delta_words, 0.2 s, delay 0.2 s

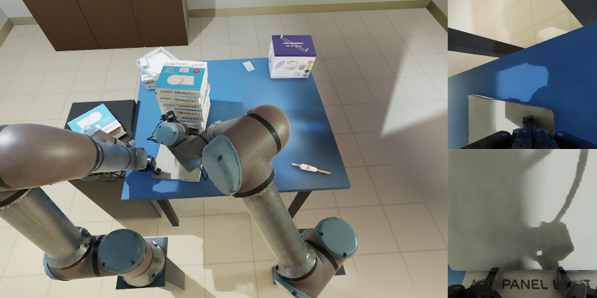R -181 949 703, 7 77 63, -99 0 11, 71. L -285 951 492, 64 76 -7, -76 65 8, 0. Camera 974, -1 85 53, 100 1 0

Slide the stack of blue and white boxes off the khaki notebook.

R right 3 down 5 away 24 tipaway 0 close 1 L left 1 down 3 near 1 tipaway 0
